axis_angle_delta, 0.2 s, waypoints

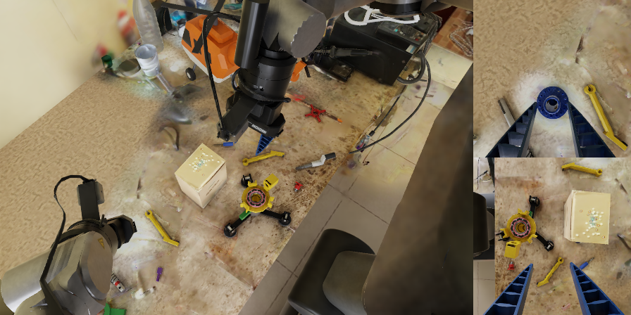R 325 -73 189, 0 26 -97, 100 0 0, 52. L 491 224 62, 41 -30 -86, -60 -80 -1, 42. Camera 156 215 733, 27 -40 -88, -82 -57 0

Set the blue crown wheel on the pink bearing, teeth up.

right gripper: 5.1
left position: 0.4 -0.3 -1.0; rotation: -0.15 0.70 0.70 0.5; gripper: 4.2
